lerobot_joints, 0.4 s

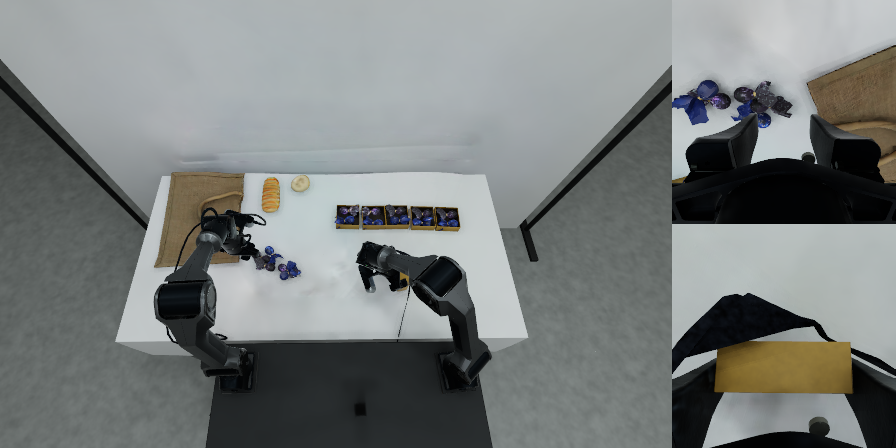R joints 37 121 -69 -30 63 -44, 289 -172 79, 11 -49 -86, -97 -23 1, 85. L joints 2 98 -61 4 51 20, 326 323 158, 13 3 -99, 33 94 7, 50. Camera -116 29 1141, 48 0 -88, 0 -100 0
{"right_j1.pos": 37.0, "right_j2.pos": 121.1, "right_j3.pos": -68.8, "right_j4.pos": -29.6, "right_j5.pos": 62.7, "right_j6.pos": -43.5, "right_grip.pos": 85, "left_j1.pos": 1.7, "left_j2.pos": 98.0, "left_j3.pos": -61.2, "left_j4.pos": 3.6, "left_j5.pos": 50.7, "left_j6.pos": 20.1, "left_grip.pos": 50}

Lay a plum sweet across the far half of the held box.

{"right_j1.pos": 37.1, "right_j2.pos": 119.1, "right_j3.pos": -69.7, "right_j4.pos": -28.6, "right_j5.pos": 64.5, "right_j6.pos": -44.9, "right_grip.pos": 83, "left_j1.pos": 1.7, "left_j2.pos": 98.0, "left_j3.pos": -61.2, "left_j4.pos": 3.6, "left_j5.pos": 50.7, "left_j6.pos": 20.1, "left_grip.pos": 51}
